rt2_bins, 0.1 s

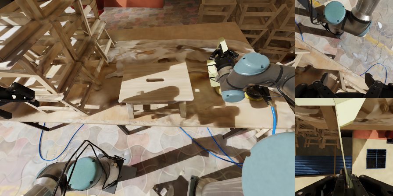R 695 -218 325, 100 6 2, -6 100 -4, 6. L 149 504 419, 3 3 -100, -64 77 0, 88. Camera 71 4 750, 50 20 -84, 22 -97 -10

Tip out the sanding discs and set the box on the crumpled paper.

0 142 118 128 127 128 126 235 128 128 128 128 128 128 0
